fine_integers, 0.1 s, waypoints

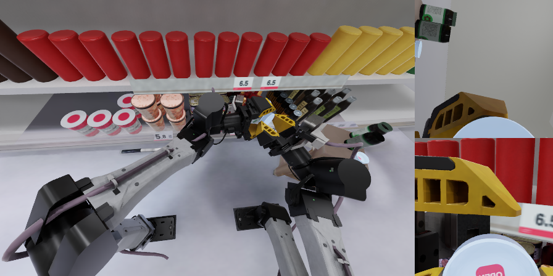R 266 -197 306, 87 45 19, 45 -89 1, 46. L 279 -193 303, 5 -100 6, 15 6 99, 69. Camera 77 11 572, 48 -8 -87, -9 -100 4
26565,-19659,30566,-17473,-4327,-21265,4565,27864,-19257,30337,15083,1536,-869,6944

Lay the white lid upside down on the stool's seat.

23305,-22374,29566,-17444,-4259,-21200,3368,27882,-19058,30337,15093,1510,-843,6954
